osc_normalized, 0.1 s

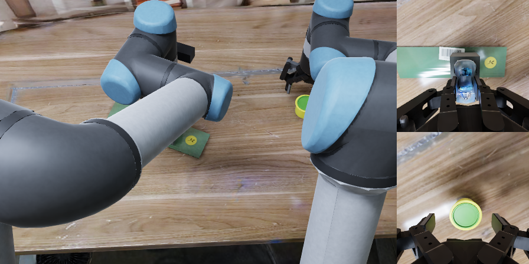R 636 -251 60, 0 0 -100, -45 -89 0, 85. L 574 101 103, 0 0 -100, -45 -89 0, 24. Camera -104 66 1009, 56 -4 -82, -7 -100 0

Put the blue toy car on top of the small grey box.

[-0.003, -0.002, -0.032, 0.000, 0.004, 0.000, -0.78, 0.011, -0.008, -0.030, 0.000, 0.000, -0.004, 0.99]
